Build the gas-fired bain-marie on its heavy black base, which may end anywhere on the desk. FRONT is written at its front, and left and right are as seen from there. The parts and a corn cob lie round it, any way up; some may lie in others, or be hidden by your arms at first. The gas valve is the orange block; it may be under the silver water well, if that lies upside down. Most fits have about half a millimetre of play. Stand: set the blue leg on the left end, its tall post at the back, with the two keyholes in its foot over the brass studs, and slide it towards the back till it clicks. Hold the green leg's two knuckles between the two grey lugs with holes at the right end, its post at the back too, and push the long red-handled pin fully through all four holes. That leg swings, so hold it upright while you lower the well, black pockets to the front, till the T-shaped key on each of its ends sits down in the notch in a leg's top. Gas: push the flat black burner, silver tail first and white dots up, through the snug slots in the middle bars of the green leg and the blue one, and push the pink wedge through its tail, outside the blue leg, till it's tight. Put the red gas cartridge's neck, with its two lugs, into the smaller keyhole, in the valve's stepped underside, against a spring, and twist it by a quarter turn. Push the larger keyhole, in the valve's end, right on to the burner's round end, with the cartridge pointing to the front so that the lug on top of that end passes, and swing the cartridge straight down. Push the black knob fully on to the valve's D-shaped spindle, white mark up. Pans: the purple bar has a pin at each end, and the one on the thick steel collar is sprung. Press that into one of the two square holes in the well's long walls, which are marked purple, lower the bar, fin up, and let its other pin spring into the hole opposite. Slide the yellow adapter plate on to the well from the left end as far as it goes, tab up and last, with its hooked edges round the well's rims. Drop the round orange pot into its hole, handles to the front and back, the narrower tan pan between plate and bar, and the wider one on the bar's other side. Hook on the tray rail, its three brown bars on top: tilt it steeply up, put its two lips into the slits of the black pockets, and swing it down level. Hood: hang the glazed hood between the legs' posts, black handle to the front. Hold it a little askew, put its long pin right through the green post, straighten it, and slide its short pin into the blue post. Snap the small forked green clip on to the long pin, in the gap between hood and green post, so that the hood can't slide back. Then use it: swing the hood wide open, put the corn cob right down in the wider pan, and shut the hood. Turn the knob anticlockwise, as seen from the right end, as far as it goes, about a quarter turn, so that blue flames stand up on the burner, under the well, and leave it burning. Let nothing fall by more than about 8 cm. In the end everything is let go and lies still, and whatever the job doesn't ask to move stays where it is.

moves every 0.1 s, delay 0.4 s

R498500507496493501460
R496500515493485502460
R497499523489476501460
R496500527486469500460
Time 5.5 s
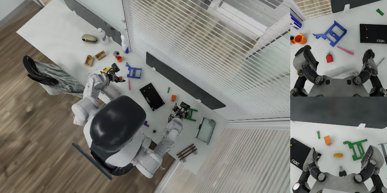C578 R579776294544554572585501447121e516774188 L449778365568559543555496417120e377763267

R498500528486467497460
R498502528487466494469e563466523
R494506526487464493485e558462523
R492509522487464491495
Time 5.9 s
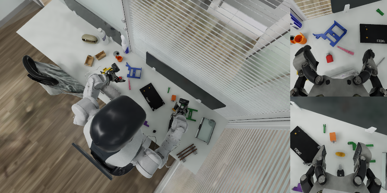C578 R575777303517566573598498480061e530770195 L449778365568559543555496417120e377763267

R480513520486465493500
R470516520485465495500e524467544
R461518516483470498500e524459542
R459519508480476499500
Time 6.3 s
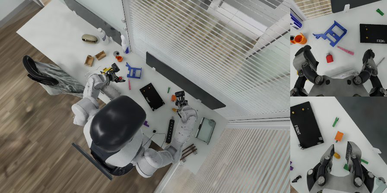C578 R570781313487579560593489534031e550758207 L449778365568559543555496417120e377763267

R469516504480485498500
R480513502481494496500e507460537
R490513500485501494500
R493514500489504493500
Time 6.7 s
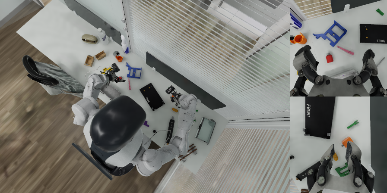C578 R552789319468590529569502572031e558745223 L449778365568559543555496417120e377763267

R489526496490510491500
R487536493490515487500
R485534491493512487500e497500506
R488528492497508488500e501494503
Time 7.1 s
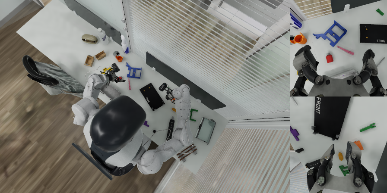C578 R545795319472596508568514571031e560734235 L449778365568559543555496417120e377763267

R497519493499506488500
R499515493499505490500
R498508497500502496500
R497503499e502494502
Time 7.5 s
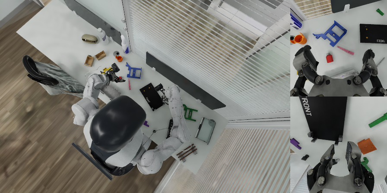C578 R541809316492600501583506556031e557735238 L449778365568559543555496417120e377763267

Re502493502
R501499501
hold
hold
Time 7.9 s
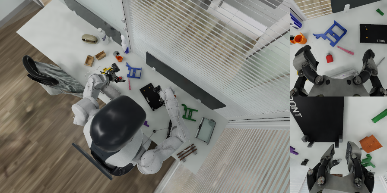C578 R541813314499600501585500552031e557735238 L449778365568559543555496417120e377763267

R500508502
R500516502
R499514499
R498512499e500493506
R499512501e500491507
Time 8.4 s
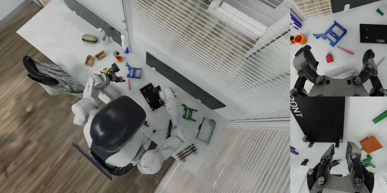C578 R542813315500600501585499552031e558734239 L449778365568559543555496417120e377763267

R503510501
R501508501
R499507501
R499507500
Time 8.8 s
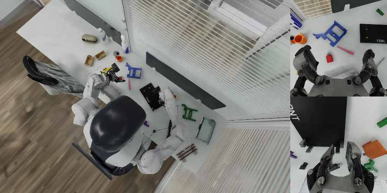C578 R541819315500600501585500552031e557734240 L449778365568559543555496417120e377763267

R499507500e499495506
R499508501e499494506
R502505502
R501502501500500500469
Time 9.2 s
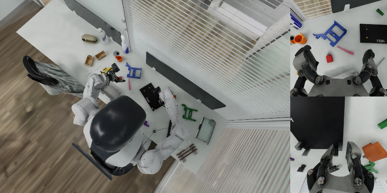C578 R542822315500600501586499552031e557733241 L449778365568559543555496417120e377763267

R499500501500500500469
R499500501500500500483
R499500501500500500489
R499500501500500500489
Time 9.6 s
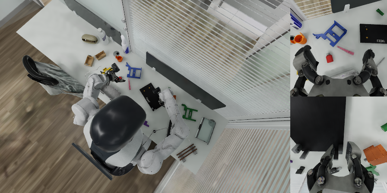C578 R542824315500600501585499552017e556732242 L449778365568559543555496417120e377763267

R499500501500500500489
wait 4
R492500503500500501490
R485499505501499502490
R480499507
R474499508501501502490
R469499510501501503490
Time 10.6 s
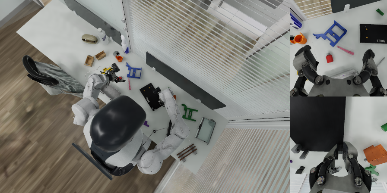C578 R542824315500600501585499552012e556732242 L449778365568559543555496417120e377763267

R469499510501500503490
R477499507501500503490
R479499506501500503490e496495508
R478499506e495494509
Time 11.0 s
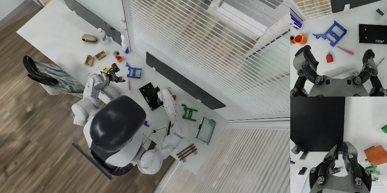C578 R538824316501600501587498550012e555732244 L449778365568559543555496417120e377763267

R477499507
R480499507502499503490
R480499506501499503490
R480499506501500503490
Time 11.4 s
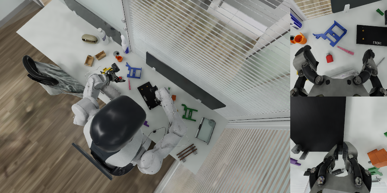C578 R534824317502600500588498548012e553732246 L449778365568559543555496417120e377763267

R478499506501500503490
R479499506501499503490
R480499505501499503490e495495507
R482499504501499503490e497495506
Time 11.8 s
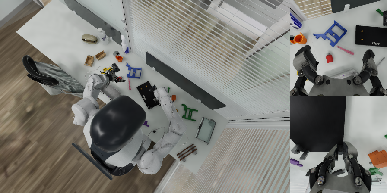C578 R531824318502600501588498548012e552731248 L449778365568559543555496417120e377763267

R485499504501499503490
R486499504501499503490
R486499504501498503490
R486499504501498503490
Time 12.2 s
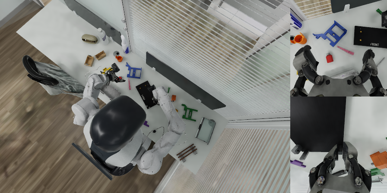C578 R529824319502600500588498547012e551731249 L449778365568559543555496417120e377763267

R486499504502498503490
R486499504502499503490
R486499504501499503490
R486499504501498503490
R486499504501498503490
R486499504501498503490
R486499504501499503490
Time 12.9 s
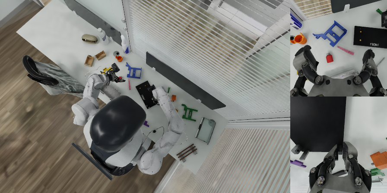C578 R529824319502600500588498547012e551730249 L449778365568559543555496417120e377763267

R489500503
R491500503501499502490
R494500502501499501490
R496500502
R499500501501500500490
R501500501
Re500495503
Re499495503
hold
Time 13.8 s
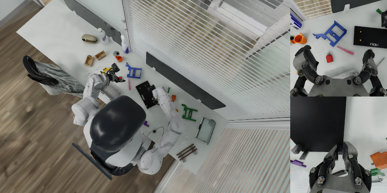C578 R529824319501600501588498547012e551730250 L449778365568559543555496417120e377763267

hold
hold
Le487494504
Le474487508
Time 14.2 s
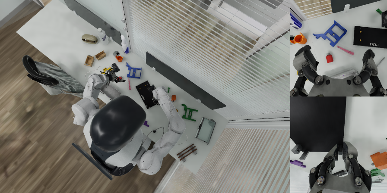C578 R529824319501600501588499547012e551729250 L449778365568559543555496417120e376762267

L500502499e469482510
L500502498e470481511
L499502498e471480511
L499502498e473478512
L499503498e474477513
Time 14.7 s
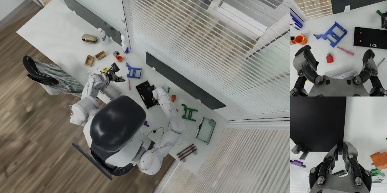C578 R529824319501600501588499547012e551729250 L449778365569558544556496417120e369759269

L500503498e481482511
L500502498
hold
hold
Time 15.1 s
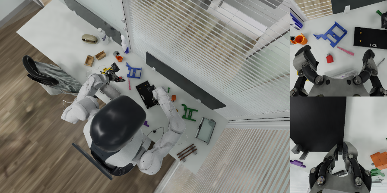C578 R529824319501600501588499547012e551729250 L449778365569558544556496417120e360751274

hold
R500500501500500499519 L506512505500493500460
R500500501500500499519 L512523511501487500460
R500500500500500500514 L520531513501483499460
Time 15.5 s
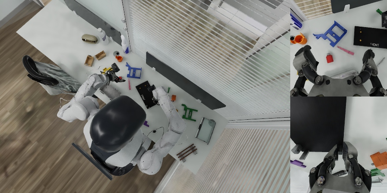C578 R529824319501600501588499547012e551729250 L449778365568559543556496417120e357749276

L523535515501480498460
R500485500 L522528510501485498464
R500470501 L517520506500490499479
R506467500500501501512 L514519509501489499493
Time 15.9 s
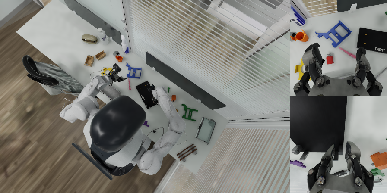C578 R529824319502600501588498547029e551728250 L452786370559559556569499428077e362753275

R511472498500502502512 L516524511501486499500
R514483495500503501508e512483493 L517525510500487499500
R514490495500503501500e510485494 L517521509501489499500
R523493492501506501500 L514520509501489499500
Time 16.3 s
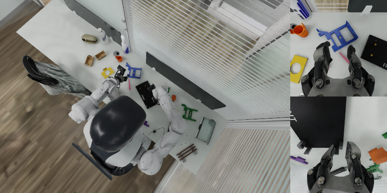C578 R529816319501600501588499547033e554725249 L458796375546556568583500444041e373762275

R529493489501509501500 L515522509501488499500
R525494490501508501500 L517526512501485499500
R516495494501506501500 L521531514501482499500
R523497491502508500500 L519526511501486499500
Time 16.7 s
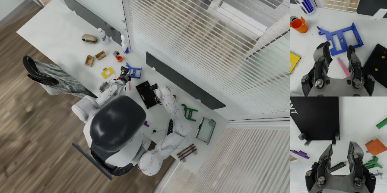C578 R536811317499600501591501542041e558720245 L463805379533555577592500460041e387768275

R533498486503511500500 L515519507500491500500
R548502479503515499500 L506509504500495500500
R557506474503518499500 L504502501
R561508471502519499500
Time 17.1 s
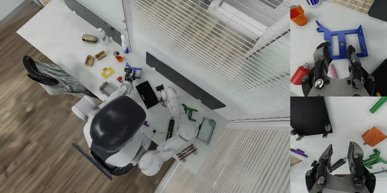C578 R545810313498600503595501531041e564719237 L469816384516553583598500482041e401771275

R561510470501520499500
R561509471500518499500 Le506500495
R561508471500516499500 Le507500494
R553506476500512499500
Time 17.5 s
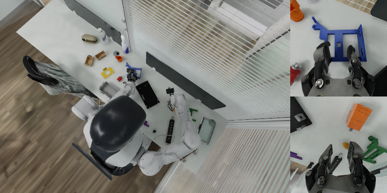C578 R567811303501600507600498508041e569718226 L470818385512553584599500486041e408772276

R546505479500509499500e501508488
R532503486501506499500e500508491
R522503487500505500500
R519503488500504499500
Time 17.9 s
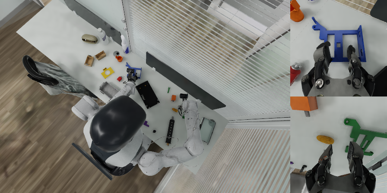C578 R589814292504600506599497488041e572719218 L470818385512553584599499486041e409772275

R522503488501504498500
R520503490501504498500
R516503491500504498500
R508502496
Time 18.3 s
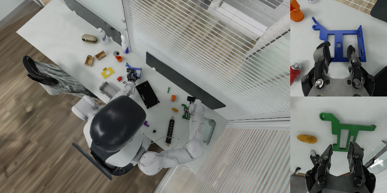C578 R603815286506600507598495479041e572721214 L470818385512553584599500486041e409772275

R504501498
hold
hold
hold
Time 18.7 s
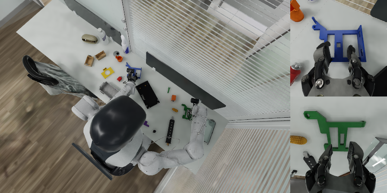C578 R609816283509599507596493475041e572721213 L470818385512553584599500486041e409772275

hold
L500505508
L501508514
L501507515
L500505513
L500503508
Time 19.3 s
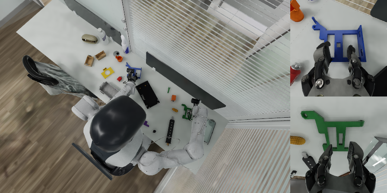C578 R609816283509599507596493474041e572721213 L470819386512553584599500486041e410772276

L500503507
L500503507
L500502507
L500502507
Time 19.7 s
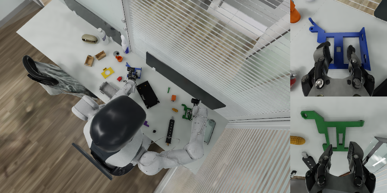C578 R609816283509599507596493474041e572721213 L471822390512553584599500486041e412772279

L500502507
L499502507
L500501506
L500500504500500500460
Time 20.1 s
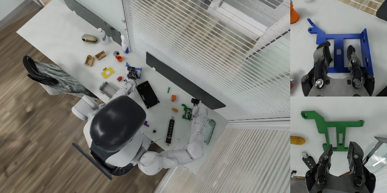C578 R609816283509599507596493474041e572721213 L471824392512553584599499486041e413772281

L499499502500500500460
L499499501500500500473
L500500501500500500493
hold
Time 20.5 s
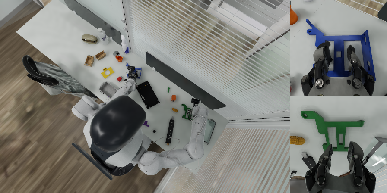C578 R609816283509599507596493474041e572721213 L471824394512553584599500486027e413772282

hold
hold
hold
hold
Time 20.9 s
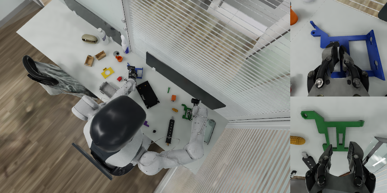C578 R609816283509599507596493474041e572721213 L471825394512553584599500486000e413772282

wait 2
L500492499498500500500
L500485498496500501500
L503485494487499502540
L506493489477498502540
L509490491475498502531
L508490492476498502511
L506491495482498501500
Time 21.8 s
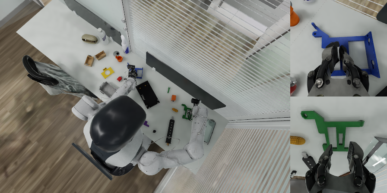C578 R609816283509599507596493474041e572721213 L471823392510563577599500487009e414771286

L504494498488499501500
L501498500495499501500
L500498502
hold
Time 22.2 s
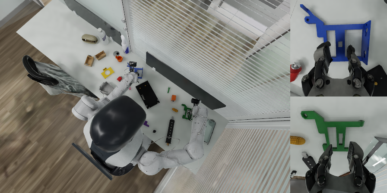C578 R609816283509599507596493474041e572721213 L474820387506586551599499489040e417770295

hold
hold
L500507503
L500512506
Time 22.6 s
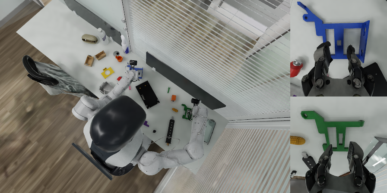C578 R609816283509599507596493474041e572721213 L474820387505588547600499490040e419769298

L501513505
L502510504
L502507502
L501506502
L501505503
L501505503
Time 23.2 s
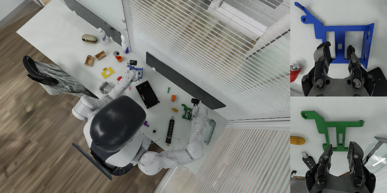C578 R609816283509599507596493474041e572721213 L474824389505588547600500491040e420768299

L502505502
L502506502
L502505502
L501503501499500500460
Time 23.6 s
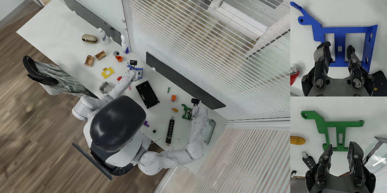C578 R609816283509599507596493474041e572721213 L474827390505588547600500491040e421768300

L501501499499500500460
L501501498499501500471
L501501498500501499471
L500501498500500499471
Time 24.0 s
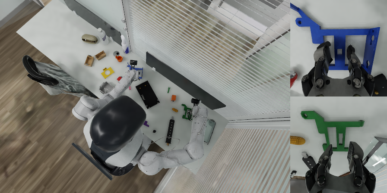C578 R609816283509599507596493474041e572721213 L474828391505588547600500491029e422768300

hold
hold
hold
hold
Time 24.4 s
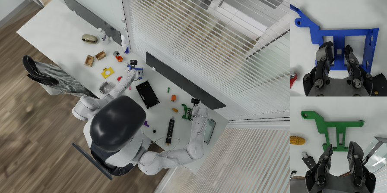C578 R609816283509599507596493474041e572721213 L474828391505588547600499490029e422768300

hold
L501488499
L501475499
L505467499502505502490
L508467498503509504490
L518471488505519507490
L526473480507527510490
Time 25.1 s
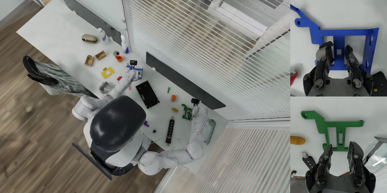C578 R609816283509599507596493474041e572721213 L474825390505589546600499491029e421768301

L533477471507534506490
L537478468505539501490
L536479468503540497490
L536479468502539495490
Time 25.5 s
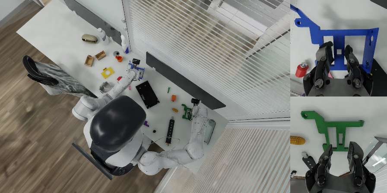C578 R609816283509599507596493474041e572721213 L481813385508587549594510466029e417768302

L534478467501539495490
L534478465501539496490
L535476465502539497490
L536475462502539498490
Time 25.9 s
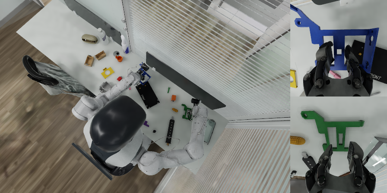C578 R609816283509599507596493474041e572721213 L495806372534585541566510425029e411768303

L536475460502539501490
L535477458503539503490e523476540
R496486501499501505508 L538477456506539505490e533470541
R492472503498502509508 L538480456510538508490
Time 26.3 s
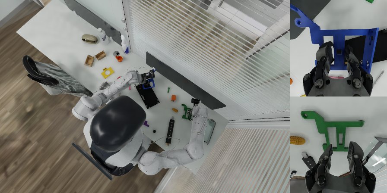C578 R609816283509599507596493474041e572721213 L512797353556582509506506400029e410764311

R490452507499501511505 L541482452513537509490
R487440508501499513500 L543484449515536509490e562460515
R485434513506501514500 L540489450519531508490e559460507
R483434516510503514500 L537493455523528507490
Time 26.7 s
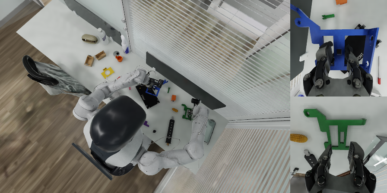C578 R607812283503600505596499473048e572719213 L526789333547587483451510413029e423754323

R479446518512505513500 L529498460522521503490
R478457519511508511500 L523500468520515499490
R480473513506508508500 L513503479514509497490e513486500
R485483510503506506500 L509502485509505495490e505485508
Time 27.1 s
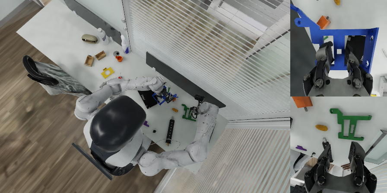C578 R600788288482598513594521472049e574713212 L542786312528595488416519449029e444743325

R481486512500507507500e500490503 L507504496510502489490
R476485515498510508500e500488507 L507506493509501484490
R463482523489516509500 L502509490506501487490e485505510
R451481528482521512500 L500508492504501490490e490498511
